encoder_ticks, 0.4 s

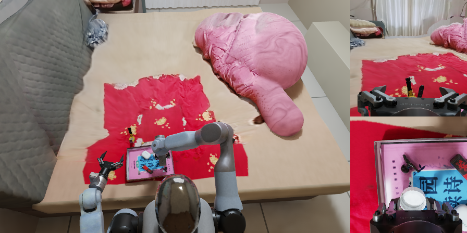R joints -125 -90 79 95 8 7 -47, 434 63 37, 17 1 -98, -7 100 -1, 50. L joints 95 -63 -71 -134 -38 35 24, 423 336 206, 93 -24 -28, -25 -97 0, 103. Camera -104 18 1322, 56 -4 -83, -6 -100 0
630,1019,2945,3129,2139,2122,1512,50,3124,1333,1242,528,1611,2445,2319,103

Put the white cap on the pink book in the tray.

579,1045,2983,3122,2093,2108,1476,64,3124,1333,1242,528,1611,2445,2319,103
